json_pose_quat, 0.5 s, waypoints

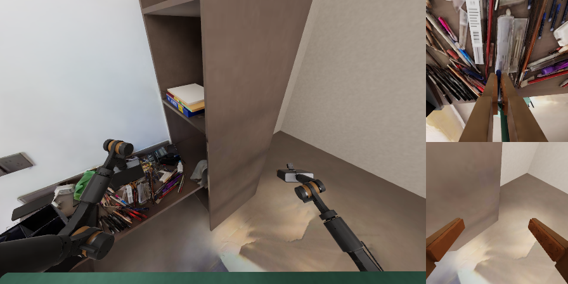R 636 -421 89, 81 0 -59, -1 -100 0, 72. L 519 417 111, 4 2 -100, 52 -85 0, 3. Base. Camera 56 2 747, 80 0 -60, 0 -100 -1
{"right": {"position": [0.636, -0.421, 0.089], "rotation": [0.001, 0.892, -0.004, 0.452], "gripper": 0.072}, "left": {"position": [0.519, 0.417, 0.111], "rotation": [0.005, -0.962, -0.272, -0.020], "gripper": 0.003}, "base": [0.000, 0.000, 0.000]}

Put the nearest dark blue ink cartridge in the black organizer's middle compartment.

{"left": {"position": [0.443, 0.489, 0.172], "rotation": [0.012, -0.947, -0.318, -0.034], "gripper": 0.000}}
